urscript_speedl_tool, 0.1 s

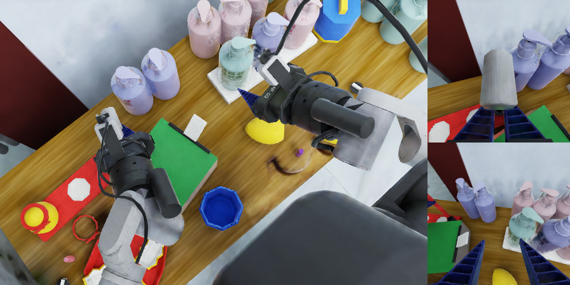R 74 858 308, -63 58 52, 63 0 77, 56. L -211 948 230, -35 56 75, 91 -1 42, 14. Camera 1135, 0 98 20, 100 0 0

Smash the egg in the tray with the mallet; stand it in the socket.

speedl(in_tool([0.000, 0.000, 0.000, 0.00, 0.00, 0.00]), a=5) # right
rq_move(115) # right
speedl(in_tool([-0.020, 0.003, 0.016, 0.00, 0.00, 0.00]), a=5) # left
rq_move(255) # left
